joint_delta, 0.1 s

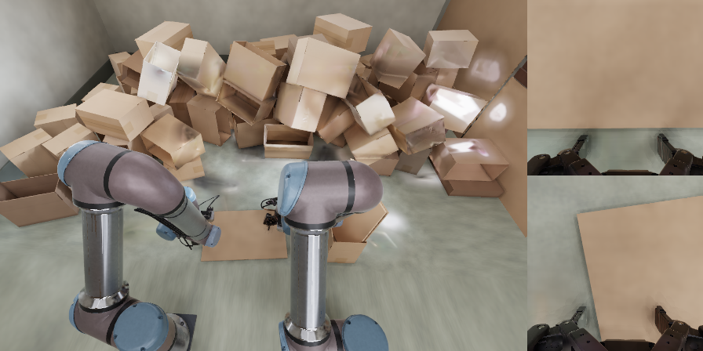R joints 95 -54 122 -158 -84 13, 477 -77 5, -1 10 -99, 12 99 10, 88. L joints 74 -58 134 -166 -91 -110, 437 287 1, 0 0 -100, -100 -8 0, 88. Camera -116 -35 1074, 66 3 -75, 5 -100 0

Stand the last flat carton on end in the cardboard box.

R500499500500500500500 L500496501504500500500
